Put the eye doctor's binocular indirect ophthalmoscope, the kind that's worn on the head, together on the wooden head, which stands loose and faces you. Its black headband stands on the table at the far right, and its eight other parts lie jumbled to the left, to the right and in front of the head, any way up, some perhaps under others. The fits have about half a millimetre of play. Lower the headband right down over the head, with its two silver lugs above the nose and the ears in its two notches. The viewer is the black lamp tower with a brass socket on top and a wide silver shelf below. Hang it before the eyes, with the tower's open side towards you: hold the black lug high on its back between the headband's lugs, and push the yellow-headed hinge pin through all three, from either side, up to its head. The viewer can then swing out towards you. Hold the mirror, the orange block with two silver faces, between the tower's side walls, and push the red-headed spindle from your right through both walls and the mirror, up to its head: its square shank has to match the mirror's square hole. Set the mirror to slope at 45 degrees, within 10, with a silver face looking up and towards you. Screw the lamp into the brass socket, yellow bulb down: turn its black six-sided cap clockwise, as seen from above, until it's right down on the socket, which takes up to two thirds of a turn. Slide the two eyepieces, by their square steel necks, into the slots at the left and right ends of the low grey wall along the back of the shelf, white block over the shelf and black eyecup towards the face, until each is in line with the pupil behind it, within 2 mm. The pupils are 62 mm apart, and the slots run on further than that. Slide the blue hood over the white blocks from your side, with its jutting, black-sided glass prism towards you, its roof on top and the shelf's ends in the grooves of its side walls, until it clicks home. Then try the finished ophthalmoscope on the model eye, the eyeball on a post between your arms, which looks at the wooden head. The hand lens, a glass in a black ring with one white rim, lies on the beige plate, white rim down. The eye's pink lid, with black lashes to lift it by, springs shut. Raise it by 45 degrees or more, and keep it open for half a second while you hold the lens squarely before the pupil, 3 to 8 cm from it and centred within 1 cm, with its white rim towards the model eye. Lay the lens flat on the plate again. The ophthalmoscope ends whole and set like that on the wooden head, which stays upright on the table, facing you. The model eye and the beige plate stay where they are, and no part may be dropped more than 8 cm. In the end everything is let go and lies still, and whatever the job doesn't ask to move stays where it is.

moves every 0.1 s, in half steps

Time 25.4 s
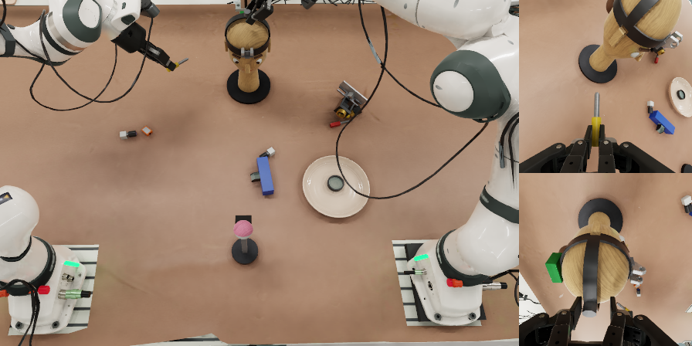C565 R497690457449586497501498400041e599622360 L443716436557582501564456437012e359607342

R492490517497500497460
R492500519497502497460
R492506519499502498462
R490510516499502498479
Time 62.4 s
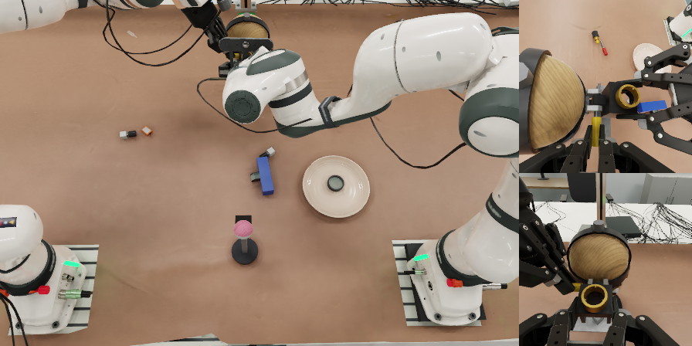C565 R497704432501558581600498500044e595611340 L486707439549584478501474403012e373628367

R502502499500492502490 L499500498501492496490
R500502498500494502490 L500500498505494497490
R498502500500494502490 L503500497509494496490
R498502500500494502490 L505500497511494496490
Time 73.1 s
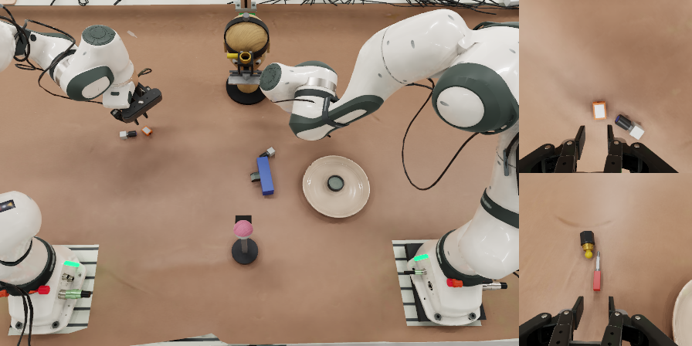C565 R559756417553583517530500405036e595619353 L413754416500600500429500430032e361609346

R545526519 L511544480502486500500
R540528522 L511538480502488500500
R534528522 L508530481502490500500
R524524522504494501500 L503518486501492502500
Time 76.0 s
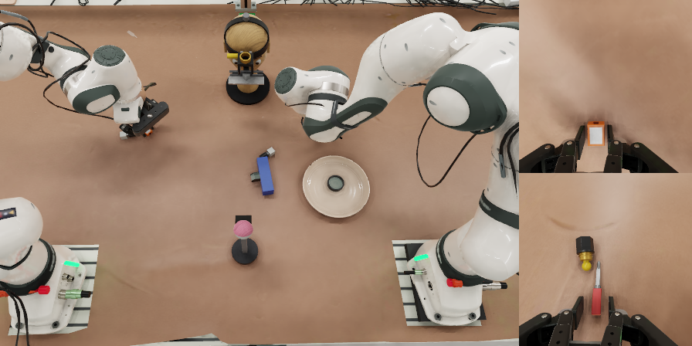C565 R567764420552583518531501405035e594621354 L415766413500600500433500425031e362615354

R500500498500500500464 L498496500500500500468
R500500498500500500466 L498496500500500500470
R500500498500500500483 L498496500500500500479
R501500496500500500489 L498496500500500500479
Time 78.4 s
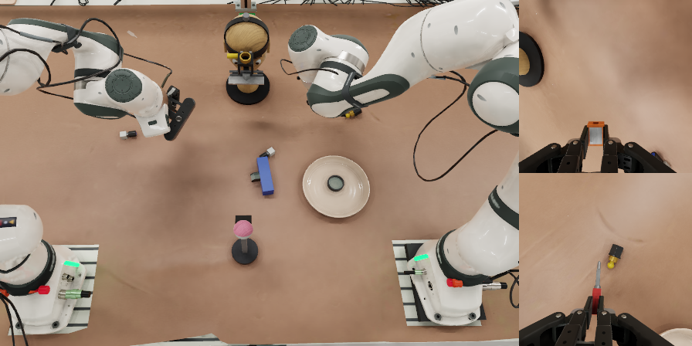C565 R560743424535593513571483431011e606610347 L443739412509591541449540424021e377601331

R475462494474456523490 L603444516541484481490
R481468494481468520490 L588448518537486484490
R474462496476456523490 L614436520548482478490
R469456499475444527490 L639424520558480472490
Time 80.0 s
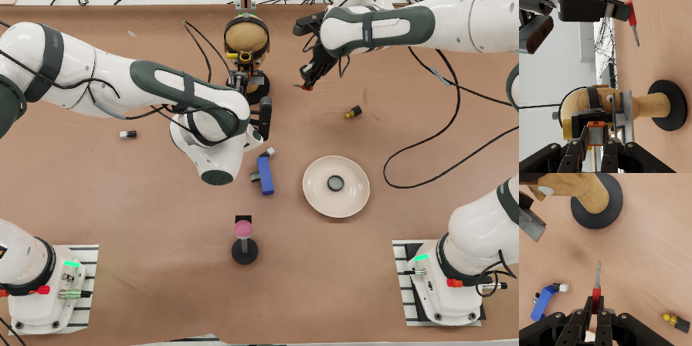C565 R539723427474596491573526563012e618606346 L495708424516525595495597476021e398612341

R448438519513426552490 L525516508
R446438522516428553490 L524518503
R445440524518428555490 L524520503
R445442526520434556490 L520520503
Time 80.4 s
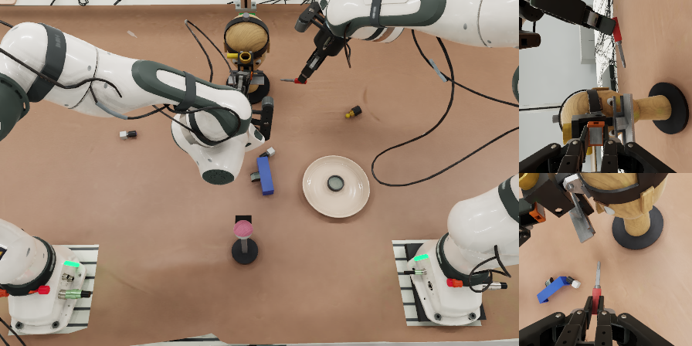C565 R533717428458590485537532587012e621607347 L497709424518525595495597476021e399613341

R445444526522438554490 L514516503
R447450527519448550490 L507510504
R449452525516456545490 L501502502
R446460522510470535490 L498496501
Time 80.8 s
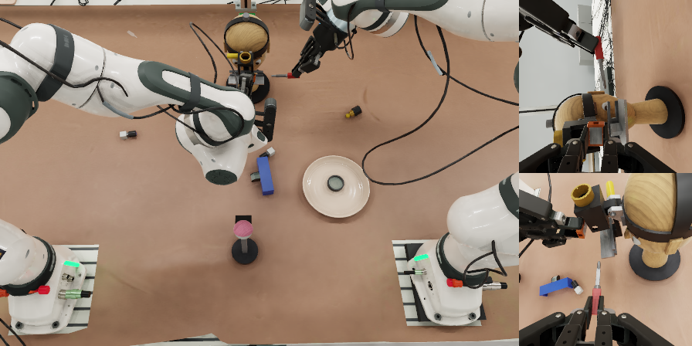C565 R528712429447583480506527596012e623608351 L499711425518526595495597475021e400615343

R442464521506482528490 L498494500
R446470518503492521490 L497494497
R453472516502496519490 L497494497
R467476517501498515490 L497494497
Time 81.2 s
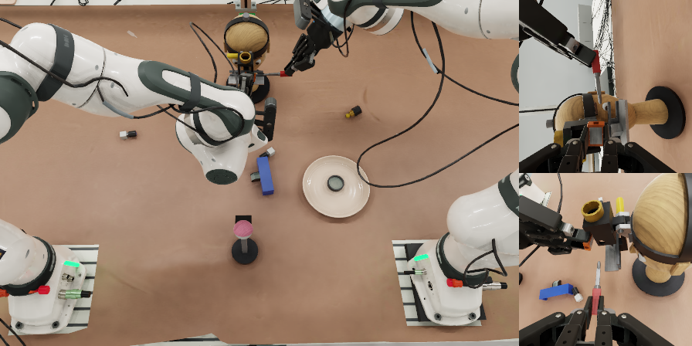C565 R523711429444580478499526597012e623610354 L499711425518526595495597475021e400615343

R475478519501500515490 L497494497
R479478520501500513490 L497494497
R481478520501500513490 L497494497
R481478520501500513490 L497494497
R481480518501500513490 L497496497
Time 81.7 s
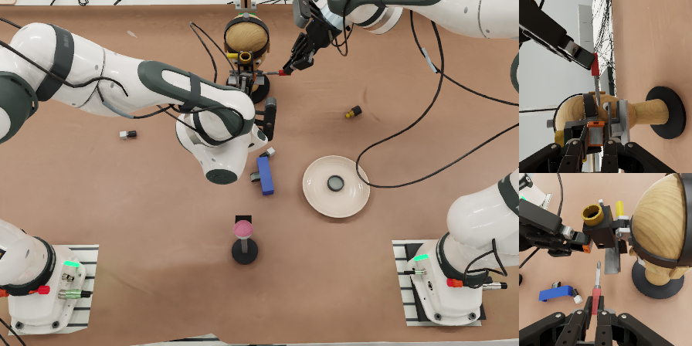C565 R522710430443579478499525597012e623610354 L499711425518525595495597475021e400614343

R482482516501500513490 L497496497
R489488510500500508490 L497498497
R495494505 L495500497
L495502497
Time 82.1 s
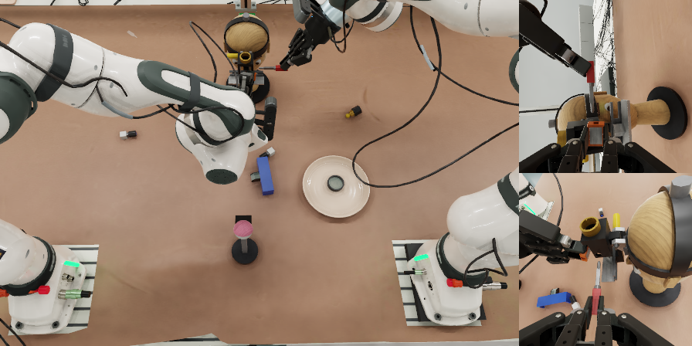C565 R520708432440577479498525597012e623611355 L499710425518525595495597475021e400614343

L495504497
L496502499
hold
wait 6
R497502495 L494502507498502500490
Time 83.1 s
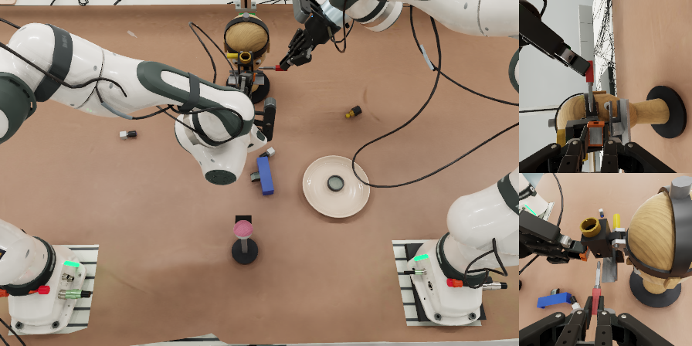C565 R520708432439577478497525597012e623611355 L498710425518525595495597475021e400614342

R491502494500504500490 L493502511
R488504491 L492502515498506500490
R486506491 L494502517498508500490
R489506493 L494502515500508500490
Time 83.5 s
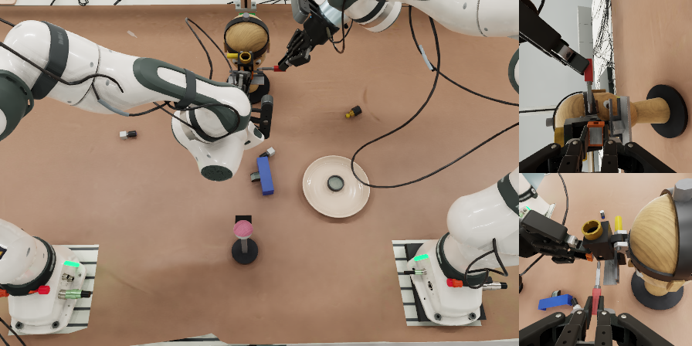C565 R519708431439576478497526597011e623611355 L497711427519526595495597474021e398614343

R493506496 L495502513500506500490
R496506499500506498490 L500500508
R496506501500506498490 L503500505
R498506501500506498490 L503498505
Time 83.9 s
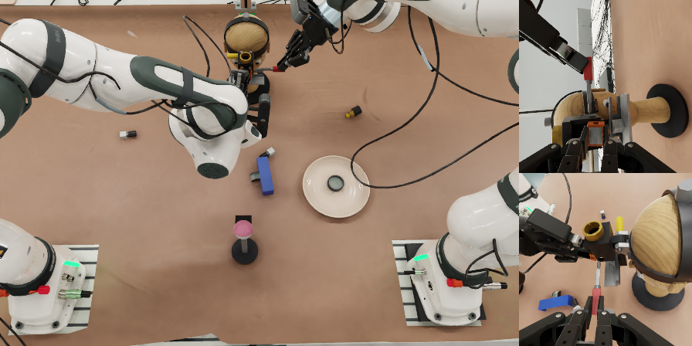C565 R518708431439576478497526597011e623611355 L496711428520526594495596474021e398613343

R498506500 L503498505
R499504498 L499498506
L495498505
L488498506
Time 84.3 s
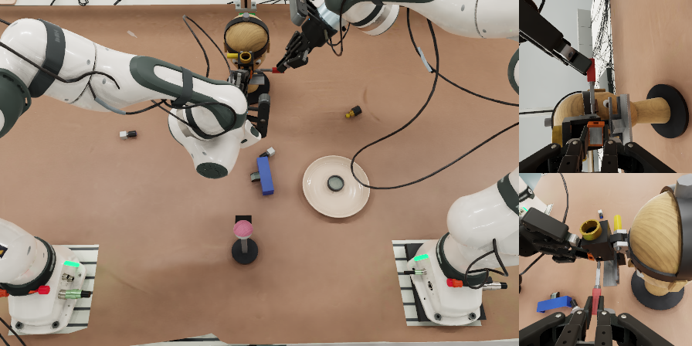C565 R518709431439576479499526597011e622611355 L496711428521526594495596474021e397613343

L487498505
L488498506
L495498503
L495500503500496500490
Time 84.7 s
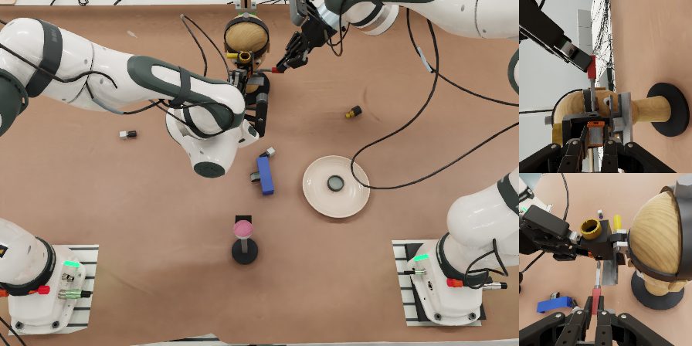C565 R518709431439576479500526597011e622611355 L495711428521526594495596474021e397613343

L497500503500490500490
L497500503500484500490
L497500505500476500490
L499500506500472500490
L503504507500470502490
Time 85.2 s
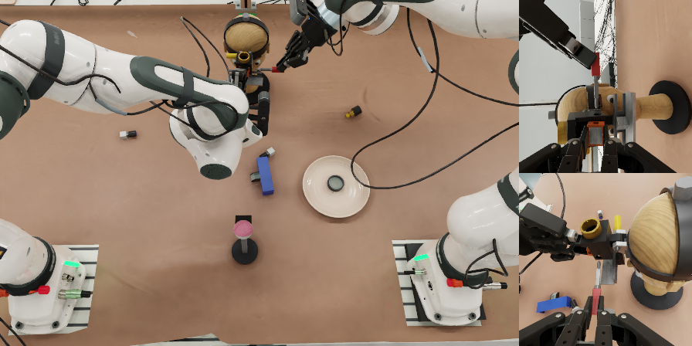C565 R518709431439577480500526597011e622611355 L494709427515525596498597475021e398613342

L504512509499472504490
L506518512499472506490
R498502500 L506520518496478507490
R494500501 L508520520496484507490
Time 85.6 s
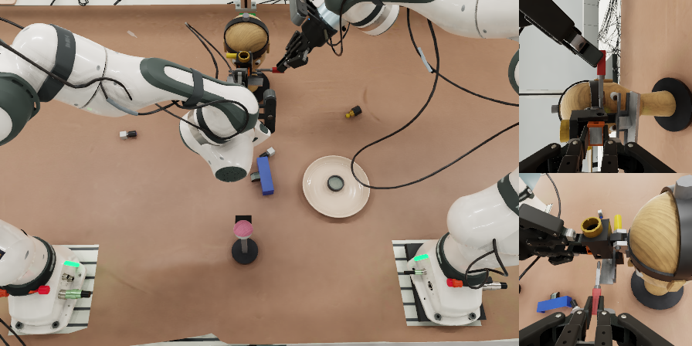C565 R518709430439577479500526597011e622611355 L494708428507524597502597476021e401615343

R489500502 L507520522496488507490
R487500501 L507518522496490507490
R487500501 L506518520496492507490
R487500501 L507516516496492507490
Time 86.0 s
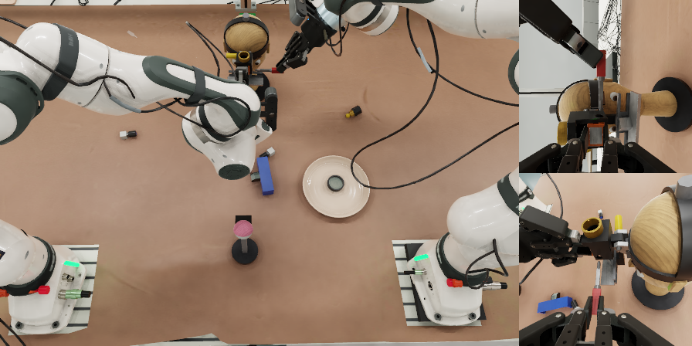C565 R518709430439577479500526597011e622611355 L495709429506524597502597476021e402616344

R489500504 L507516514496492507490
R491500504 L507516514496492507490
R492500506 L506516512496492507490
R494500507 L506516512496492507490
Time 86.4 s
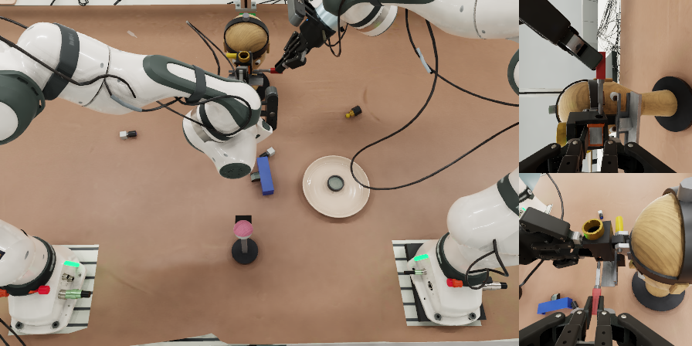C565 R517709430439577479500526597011e622611355 L495709430505525597501597475021e402617345

R497500505 L506514510497494505490
R497502505 L506512508497496503490
R499502506 L505508503
R499504504 L505504497
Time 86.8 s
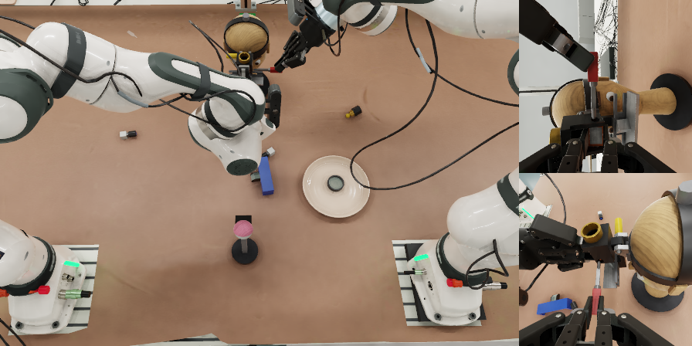C565 R516708430439577480500525597011e622611355 L495711432501526596500597474021e403619347

R499504504 L504498493
R499506504 L502496490
R500506502 L502494492
R500504502 L499494494
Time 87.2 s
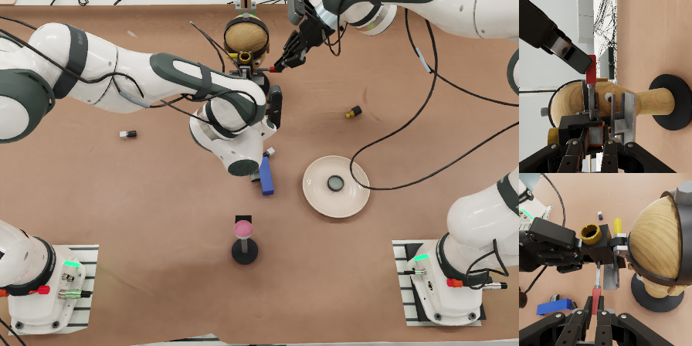C565 R516708430439576480500526597011e622611355 L495712431501526596500596474021e404619347

L499494496
L499494496
L499494496
L499494496
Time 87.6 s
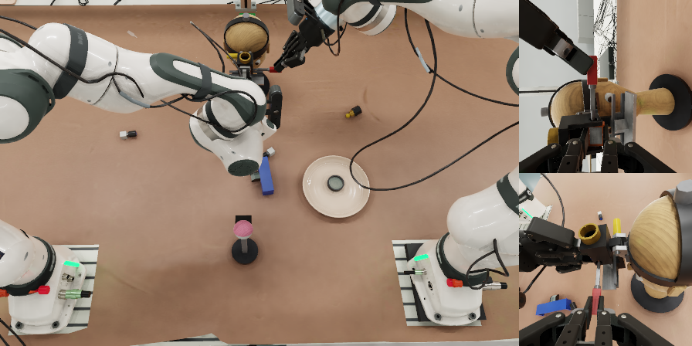C565 R516709431439576479500526597011e622612356 L495711431501526596500596474021e404619347

L499494496
L499496496
L499496496
hold
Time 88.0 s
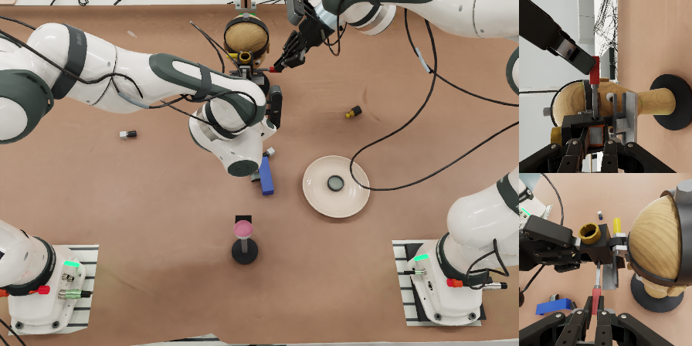C565 R516709431439576479500526597011e622612356 L495711431502526597499597474021e403619346

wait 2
L500504502
L500504502
L500504502
R500498498500498498490 L499504504
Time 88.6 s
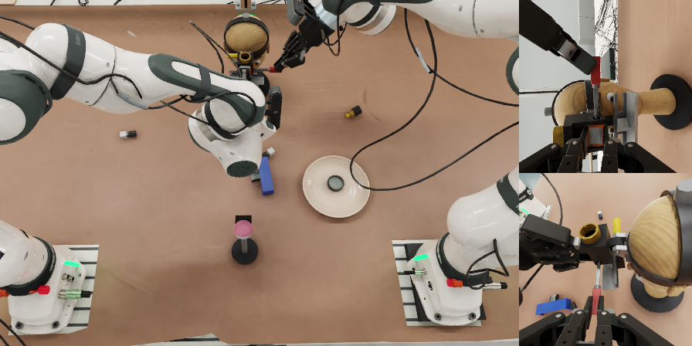C565 R516709431439577479500526597011e622612356 L495710431502526597499597474021e403618346

R499498498 L497504503499498498490
R497498497 L497504503
L497502503
L497502503
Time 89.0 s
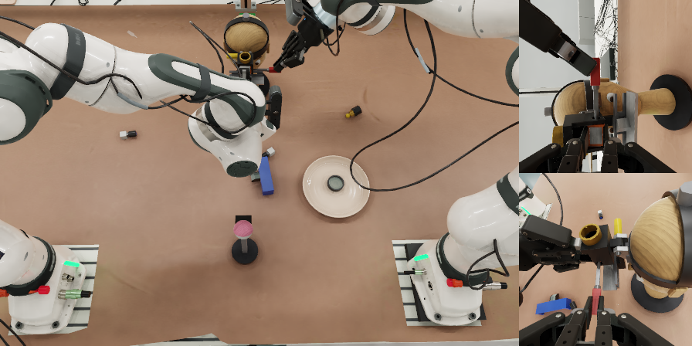C565 R516709430440577479499525597011e622612356 L495710431502526597500597474021e403618346

L497502503
L497502503
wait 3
R498500501
R492500500
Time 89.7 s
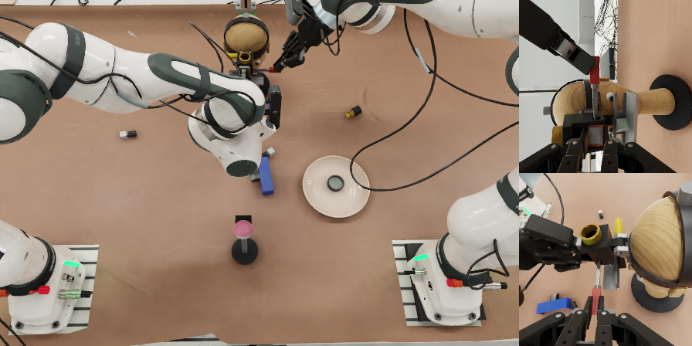C565 R516709430440577479499525597011e622612356 L495711431502526596500596474021e403618346

R487500501
R484500500
R484502500
R483504502
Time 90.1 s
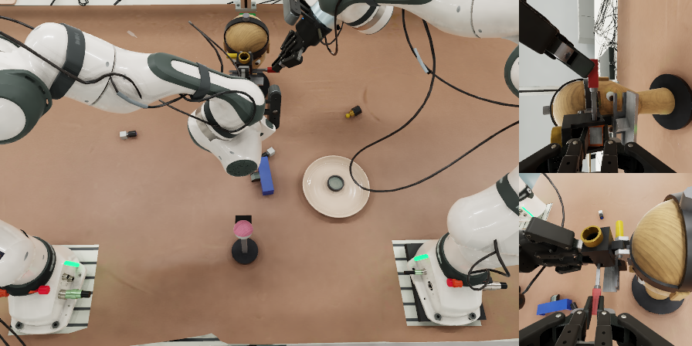C565 R515708430440578479499525597011e621612356 L495711431502526596500596474021e403618346

R485504503
R487504503
R489504504
R489502504
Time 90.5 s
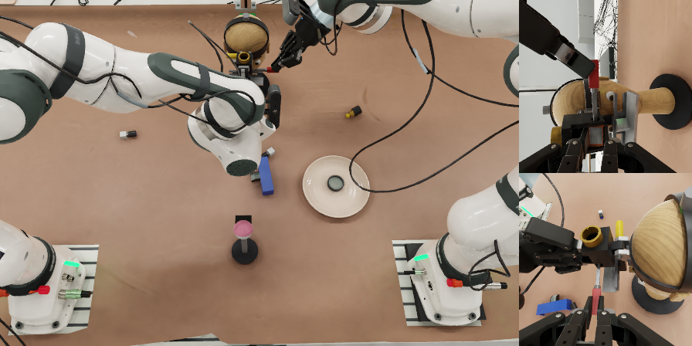C565 R514708430440578479499525597011e621612356 L495711431502526596501596474021e403618346

R489502502
R489502502
R494502501
hold
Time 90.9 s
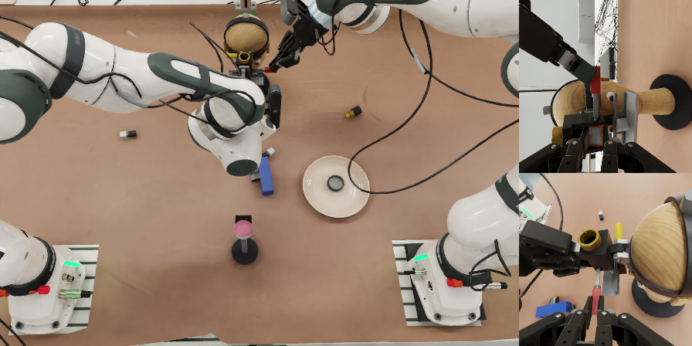C565 R513709430440577479499526597012e621613357 L495711431502526596501596474021e403618346

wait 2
R504498499
R504498499
R504500499
R504500499
R504500499
R504500499
R504500499
R503500497500502498490
R503500495499504498490 L500502500500502500490
R503500495499506498490
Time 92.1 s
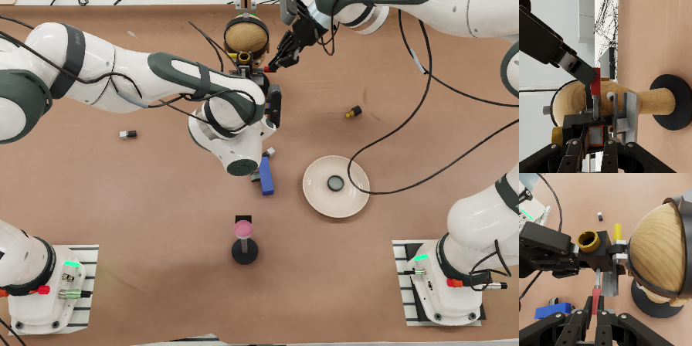C565 R512709431440577479500526597011e620613357 L495711431501526596501596474021e403618346

R504498493499506498490 L498502500500506500490
R503498495
R503496495
R503496495
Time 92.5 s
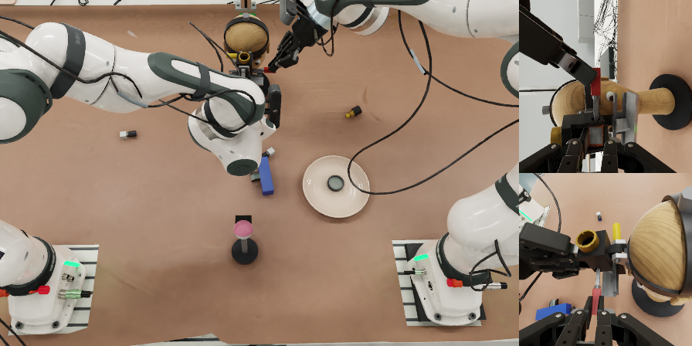C565 R512709431440577479501527596011e620613357 L495711431502527596501596473021e403618346

R503496495
R503496495
R503496495 L499498498
R497498495 L497496495
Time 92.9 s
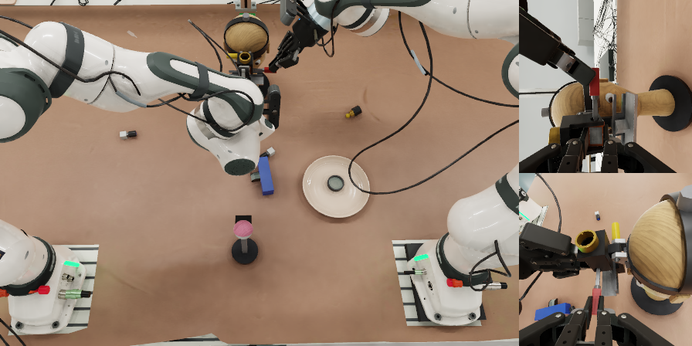C565 R513709430440578481503526597011e620612356 L495711431504527596500596473021e403618346

R493498496 L497496495
R486498497 L495496497
R484498498 L496496499
R480498499 L496496499
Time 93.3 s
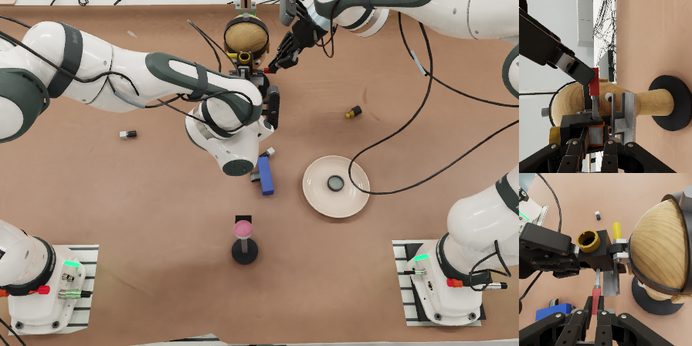C565 R512709430440578481503526596012e620612356 L495711431504527596500596473021e402618346

R477498501 L498496500
R475498500
R475500502
R477500503
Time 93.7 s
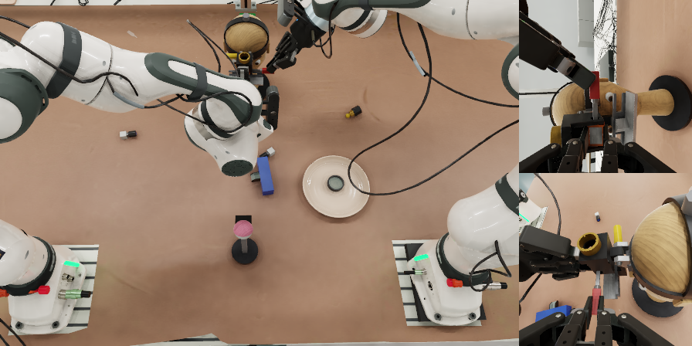C565 R511709430440578481504526596012e620612356 L495711431504527596500596473021e402617346

R481500504
R483500504
R483500504
R483500504
R483502504
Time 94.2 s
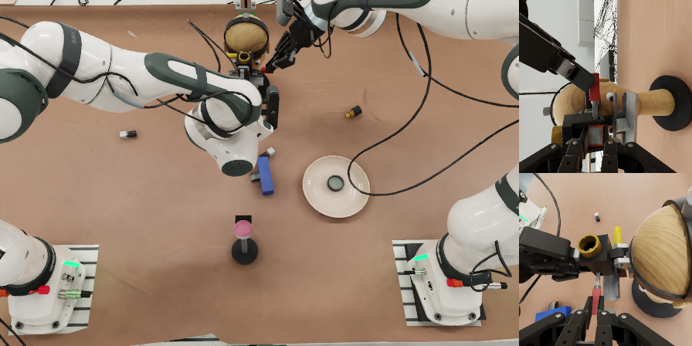C565 R510708430440578482504526597012e620612356 L495711431504526596500596474021e402617346

R485502503
R485504503
R489504502
R498504501
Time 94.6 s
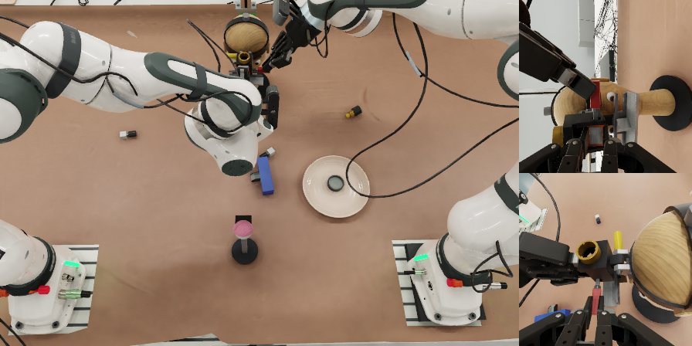C565 R508708430440577481503526597012e619613357 L495710431504526596500596474021e402617346

R504502501
R510502500
R510502500
R510502500
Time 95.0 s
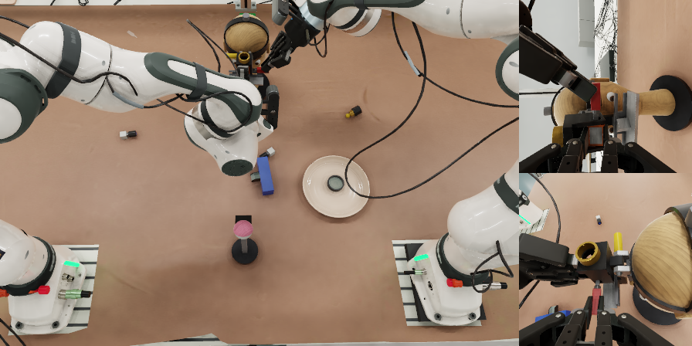C565 R507709430439577480502527596012e619614358 L495710431504526596500596474021e402617346

R510502500
R508502500
R508502500
R508502500
R508500500
R506500499
R506500499
R504500499
R504500499
R504500499 L500500500500498500514
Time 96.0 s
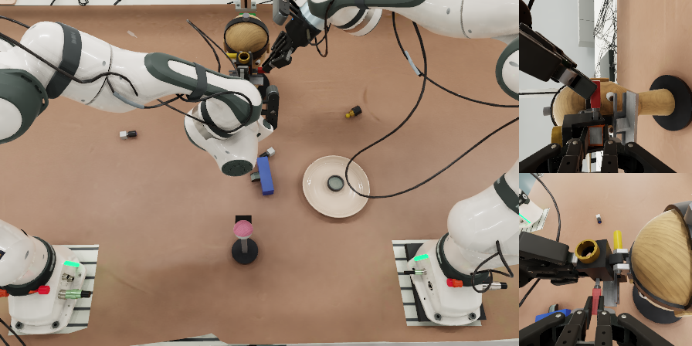C565 R508709430440577480502527596012e619614358 L495711431504526596500596474021e402617346

R504500499 L500500500500498500508
R504500499 L500500500500498500508
L502500500
hold
